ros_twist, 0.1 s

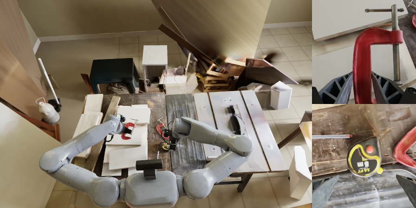R 327 -131 77, 5 22 -98, 98 -18 1, 82. L 399 168 143, 31 -12 -94, -37 -93 -1, 26. Camera -184 -30 1271, 57 -2 -82, -6 -100 -2

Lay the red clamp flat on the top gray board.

right_twist: {linear: {x: 0.000, y: 0.049, z: -0.025}, angular: {x: -0.13, y: 0.13, z: 0.18}}
right_gripper: {position: 0.082}
left_twist: {linear: {x: -0.028, y: 0.266, z: 0.001}, angular: {x: -0.02, y: 0.04, z: -0.28}}
left_gripper: {position: 0.011}
